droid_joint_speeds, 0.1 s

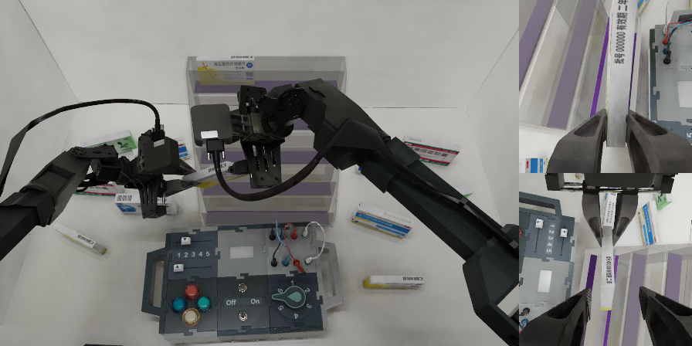R joints 38 9 -5 20 60 -72, 350 63 331, 14 52 -84, 94 18 27, 42. L joints 0 -2 37 -64 53 127, 357 146 232, 28 -71 -64, -96 -15 -25, 12. Camera 14 7 862, 49 2 -87, 3 -100 0

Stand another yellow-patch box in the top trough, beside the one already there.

[0.00, 0.00, 0.00, 0.00, 0.00, 0.00, 0.36, 0.00, -0.01, 0.00, 0.00, 0.00, 0.00, 0.90]
